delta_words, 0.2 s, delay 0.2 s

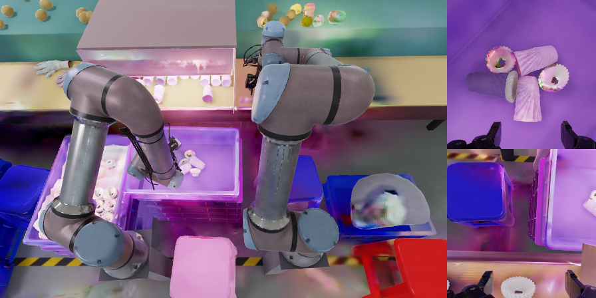R 153 832 786, -4 100 -1, -100 -4 -2, 86. L -268 1119 573, 13 99 11, 62 1 -78, 73. Camera 937, -2 86 51, 100 2 0

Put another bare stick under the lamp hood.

R left 10 down 49 near 117 tipaway 2 tipleft 24 open 1 L right 8 down 58 away 7 tipaway 0 close 1
